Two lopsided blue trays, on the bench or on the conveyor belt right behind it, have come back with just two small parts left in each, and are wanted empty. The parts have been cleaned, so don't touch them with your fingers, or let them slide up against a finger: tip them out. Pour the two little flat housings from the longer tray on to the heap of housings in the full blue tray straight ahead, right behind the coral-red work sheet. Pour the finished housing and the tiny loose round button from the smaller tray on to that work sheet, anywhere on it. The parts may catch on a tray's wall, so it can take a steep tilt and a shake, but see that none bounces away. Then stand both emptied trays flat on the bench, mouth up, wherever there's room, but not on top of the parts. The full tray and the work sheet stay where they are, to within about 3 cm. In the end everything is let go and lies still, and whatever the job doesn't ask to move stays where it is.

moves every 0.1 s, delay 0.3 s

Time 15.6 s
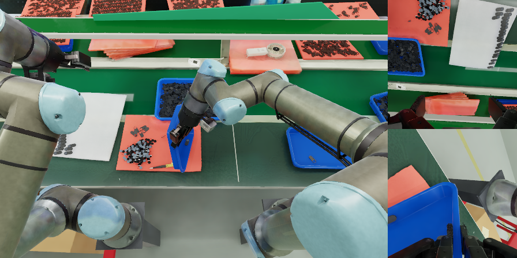C562 R487694338460584464450447432012 L420627368499587549400501495087

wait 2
R504496499501500509490
R509493499502500517490
R513492499503500523490
R512494499503500523490
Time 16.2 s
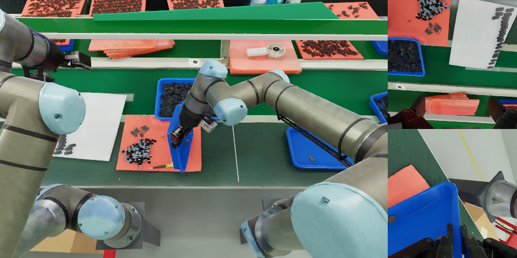C562 R487694338459584464451446431012 L420627368499587549400501495087

R512497498503500523490
R512498498503500523490
R513501499503500523490
R513502499503500523490
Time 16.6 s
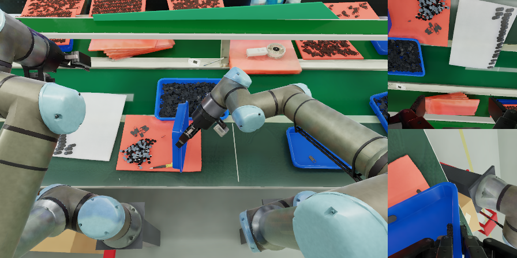C562 R492692338438570465467437430012 L420627368499587549400501495087

R508502499502500515490
R507503499502500513490
R506505499502500513490
R508506499502500515490
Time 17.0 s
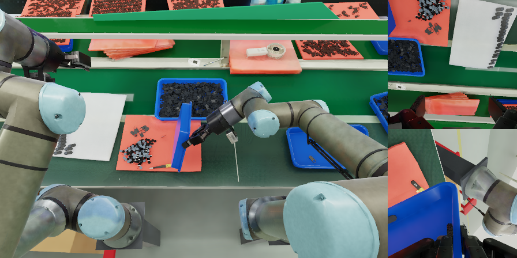C562 R496692337421551467486432428012 L420627368499587549400501495087

R507506499501500512490
R506506499501500510490
R506506499501500510490
R505505499501500510490
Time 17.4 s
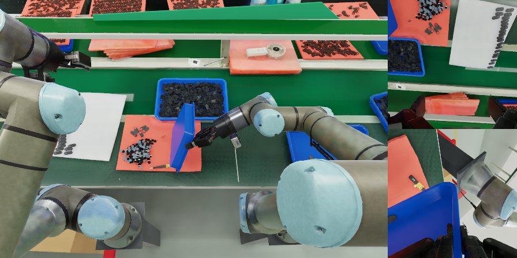C562 R498693337414539468496432427012 L420627368499587549400501495087

R504504499501500507490
R502504500501500507490
R501504500501500508490
R501505500501500510490
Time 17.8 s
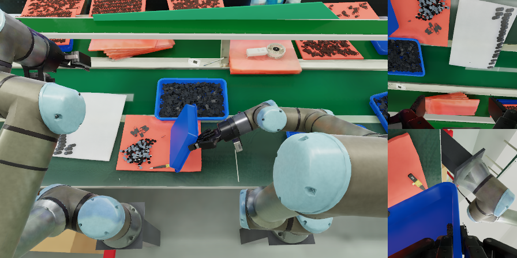C562 R501695337409527468506433426012 L420627368499587549400501495087

R501504501501500508490
R501504500501500507490
R501503501500500506490
R501503500500500506490
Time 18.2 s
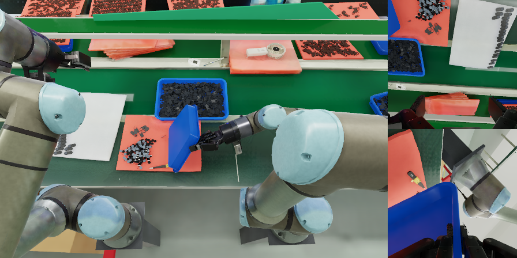C562 R501697336407518469512435425012 L420627368499587549400501495087

R500503501500500506490
R500503500501500505490
R500503501501500505490
R501502500501500504490
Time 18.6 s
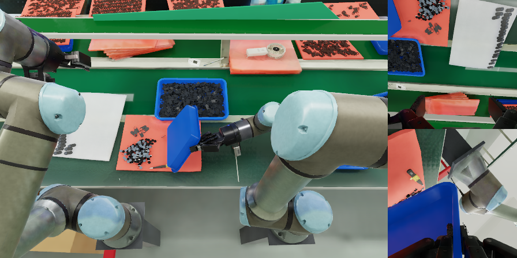C562 R501698336406511468517436425012 L420627368499587549400501495087

R501502501500500505490
R501502500500500505490
R501503501500500505490
R501503500501500504490
